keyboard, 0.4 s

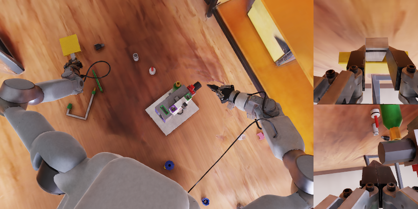R 239 1185 346, -70 49 52, -64 -11 -76, 0. L -454 1369 551, -22 68 70, -95 0 -30, 22. Camera 1427, 0 98 21, 100 0 0

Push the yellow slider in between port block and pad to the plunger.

L> a1 r1 w1 x22
